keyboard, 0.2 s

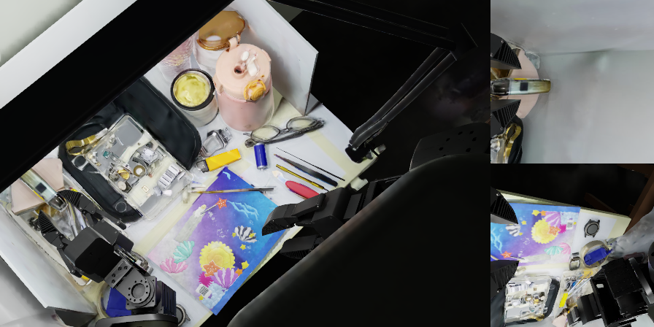R 50 871 98, -70 71 -8, -62 -55 56, 41. L -302 913 150, -72 33 62, 66 2 75, 36. Camera 1007, 0 97 24, 100 0 0

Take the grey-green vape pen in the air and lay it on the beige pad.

L> d18 r17 s15
